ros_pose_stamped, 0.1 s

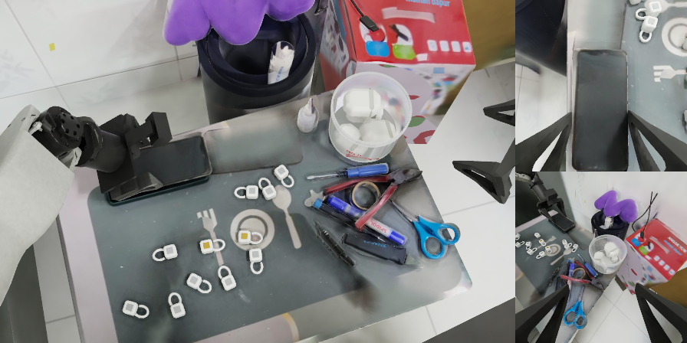R 363 -319 199, 71 44 -55, 53 -85 0, 89. L 588 91 32, -8 -50 -86, -99 17 -1, 73. Camera 175 94 984, 32 -15 -93, -43 -90 0
right_pose: {position: {x: 0.3629, y: -0.3188, z: 0.1988}, orientation: {x: -0.848, y: -0.240, z: -0.455, w: 0.130}}
right_gripper: {position: 0.0890}
left_pose: {position: {x: 0.5880, y: 0.0912, z: 0.0317}, orientation: {x: 0.622, y: -0.737, z: 0.172, w: 0.199}}
left_gripper: {position: 0.0730}

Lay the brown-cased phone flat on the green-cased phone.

right_pose: {position: {x: 0.3640, y: -0.3205, z: 0.1992}, orientation: {x: -0.848, y: -0.239, z: -0.456, w: 0.127}}
right_gripper: {position: 0.0889}
left_pose: {position: {x: 0.5857, y: 0.0917, z: 0.0245}, orientation: {x: 0.621, y: -0.740, z: 0.168, w: 0.196}}
left_gripper: {position: 0.0900}
